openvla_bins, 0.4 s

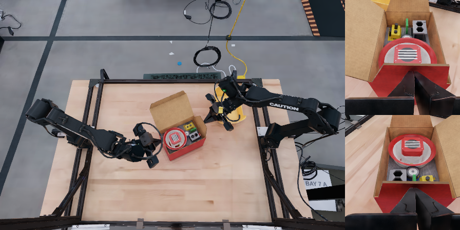R 146 28 915, -73 56 39, -43 -82 38, 0. L -55 113 879, 75 -11 65, 44 82 -37, 0. Camera 1032, -2 -41 -91

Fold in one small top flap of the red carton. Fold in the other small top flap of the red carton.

96 149 138 136 143 122 0 158 123 149 120 114 135 0
